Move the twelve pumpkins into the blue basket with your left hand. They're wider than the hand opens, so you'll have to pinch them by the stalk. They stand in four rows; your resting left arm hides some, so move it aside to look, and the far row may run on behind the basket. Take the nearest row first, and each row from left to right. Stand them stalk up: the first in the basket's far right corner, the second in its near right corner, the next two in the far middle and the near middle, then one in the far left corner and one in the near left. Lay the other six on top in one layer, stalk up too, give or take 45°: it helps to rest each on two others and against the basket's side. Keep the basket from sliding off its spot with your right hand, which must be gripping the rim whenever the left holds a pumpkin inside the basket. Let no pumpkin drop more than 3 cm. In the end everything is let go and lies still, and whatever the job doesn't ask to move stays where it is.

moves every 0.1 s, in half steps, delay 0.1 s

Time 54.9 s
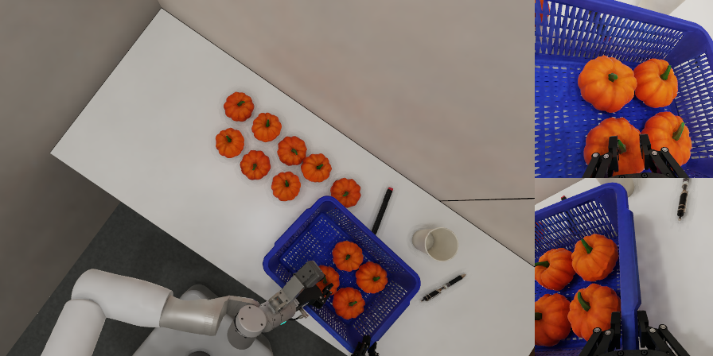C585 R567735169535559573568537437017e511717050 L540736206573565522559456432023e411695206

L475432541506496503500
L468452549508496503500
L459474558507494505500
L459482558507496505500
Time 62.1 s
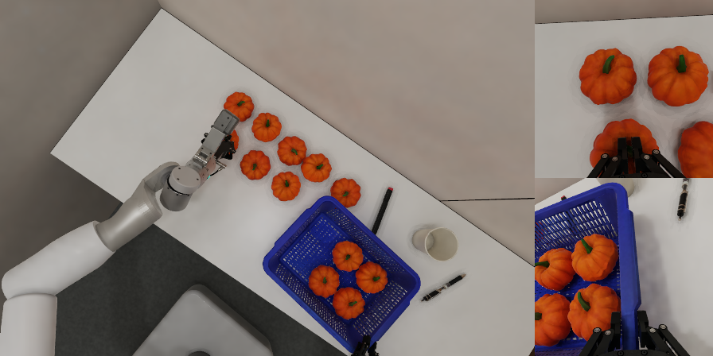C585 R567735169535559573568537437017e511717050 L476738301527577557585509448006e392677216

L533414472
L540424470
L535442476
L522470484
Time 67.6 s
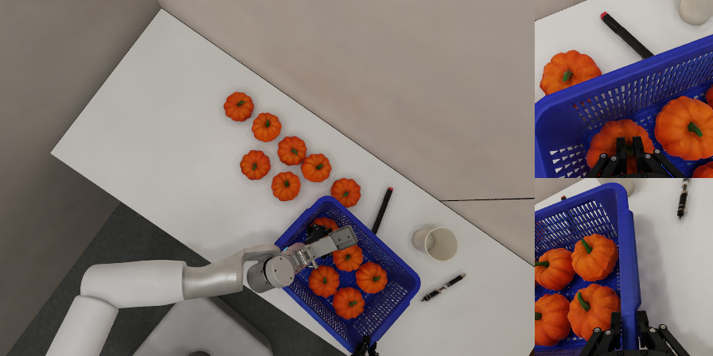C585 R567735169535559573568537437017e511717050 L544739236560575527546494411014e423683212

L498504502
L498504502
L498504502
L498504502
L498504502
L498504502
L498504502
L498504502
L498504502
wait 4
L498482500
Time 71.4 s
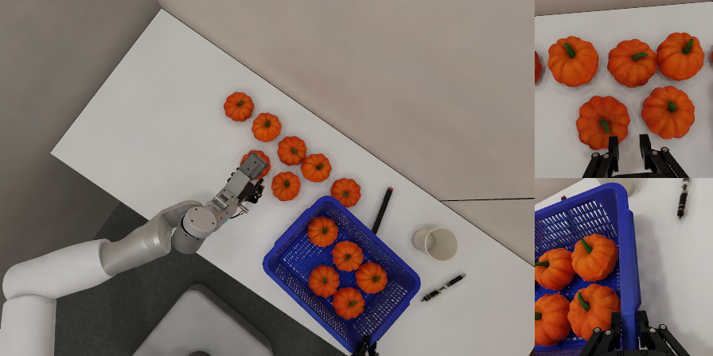C585 R567735169535559573568537437017e511717050 L495730272542579545577496436023e390679215

L486496515
L488496513
L489496511
L489496511
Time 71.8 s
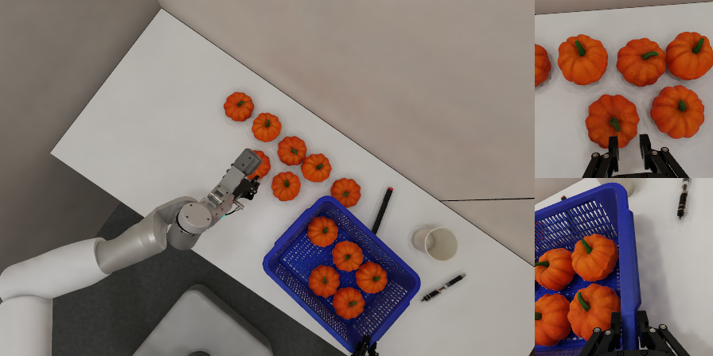C585 R567735169535559573568537437017e511717050 L492731275541579545577496437023e388678215

L489496511
L491496509
L495494506
L500494504e502508496
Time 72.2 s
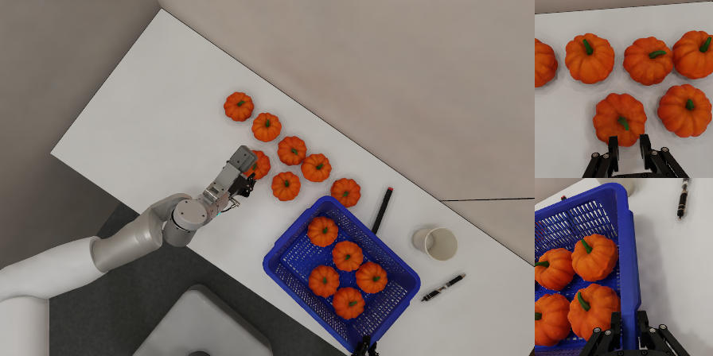C585 R567735169535559573568537437017e511717050 L490731276541579545577496437023e387678215

L502494502e502508496
L504494500
L504494500
L504494500
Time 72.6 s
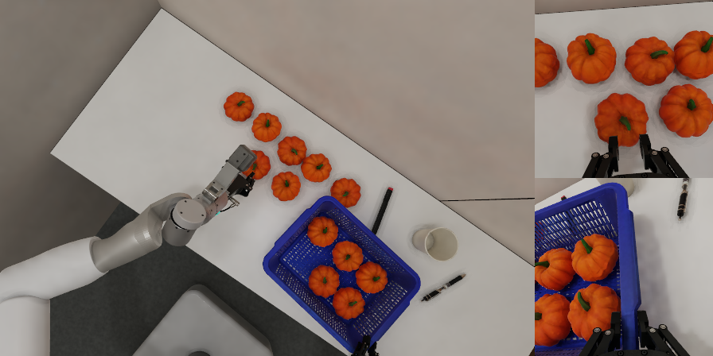C585 R567735169535559573568537437017e511717050 L489731276541579546578496437023e387679214

L504494500
L504494500
L504494500
L502496500
L502496500
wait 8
L509524509
L516548518
L512556517
L508550515
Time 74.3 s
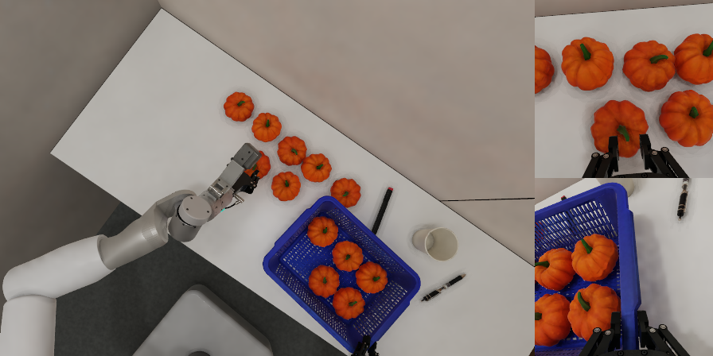C585 R567735169535559573568537437017e511717050 L492735279542578546577496436023e390680214

L507538511
L503530508
L501520506
L500516504
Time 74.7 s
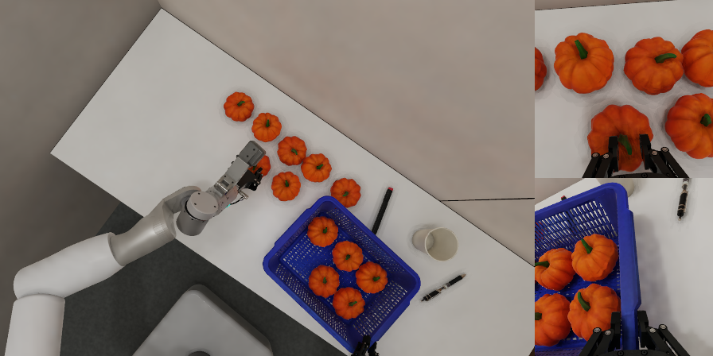C585 R567735169535559573568537437017e511717050 L494741280542579546577496437023e393682214

L498510504500498500476
L496506502500498500476
L496506502500498500488
L498506500500500500494
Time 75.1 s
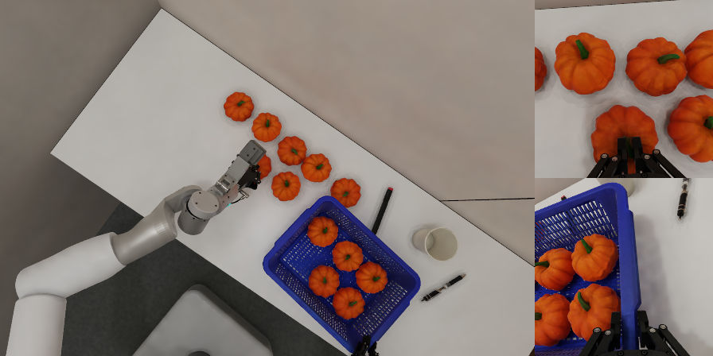C585 R567735169535559573568537437017e511717050 L494742281542578546578496437006e394682214

L498506500500500502495
L496506500500500502495
L496506500
L496494498
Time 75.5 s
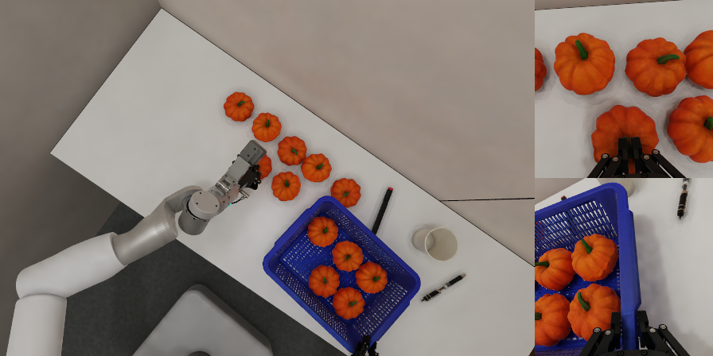C585 R567735169535559573568537437017e511717050 L494742281542578546578496437005e394682214

L496484498
L503462492
L508444487
L518426468
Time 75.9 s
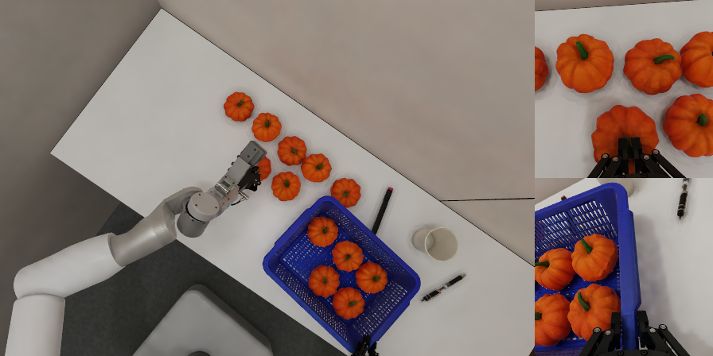C585 R567735169535559573568537437017e511717050 L494738279541579546578496437005e394681215

L526418453
L527430455
L522444464
L510472483
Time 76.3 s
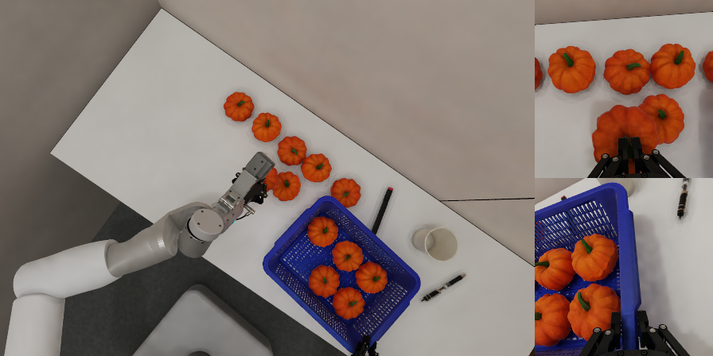C585 R567735169535559573568537437017e511717050 L498724271541579546578496437005e394680215

L506490497e504508496
hold
L498504500
L496504502
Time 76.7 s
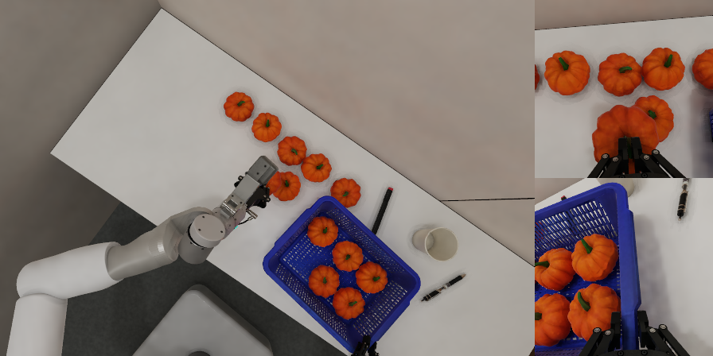C585 R567735169535559573568537437017e511717050 L500721270542578546577496437005e395680215

L498504500
L498504500
L498504500
L498504500
L498504500
L498504500
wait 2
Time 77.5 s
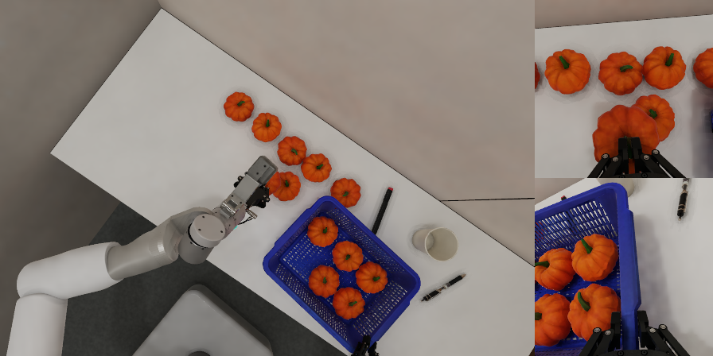C585 R567735169535559573568537437017e511717050 L500721270541579546578496437005e395680215

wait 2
L508488483500502500496
L516476464500504500496
L528470447500510498496
L533474441500512498496
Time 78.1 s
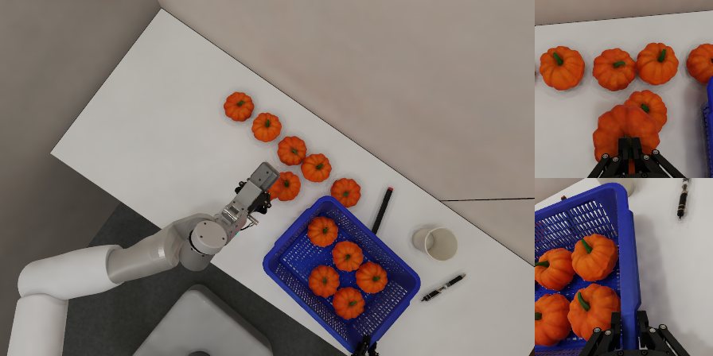C585 R567735169535559573568537437017e511717050 L501719265542579545577496436005e396680215

L531478439502514500496
L533480437502516500496
L533484437502516500496
L531484437502516500496e509484509
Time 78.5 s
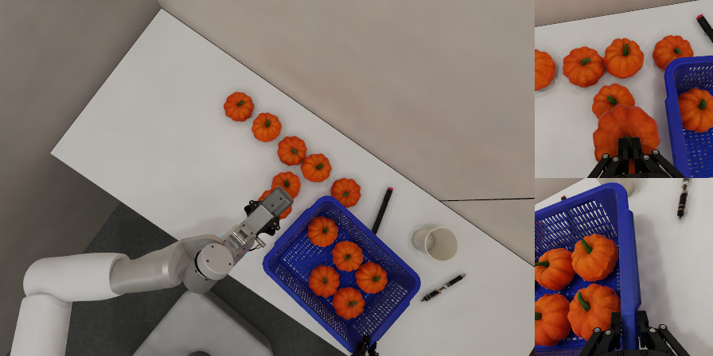C585 R567735169535559573568537437017e511717050 L507715253546579541570496429005e398680216

L532484435500518500496e509478511
L529482441502518500496
L529486439502518500496
L532490435502518500496
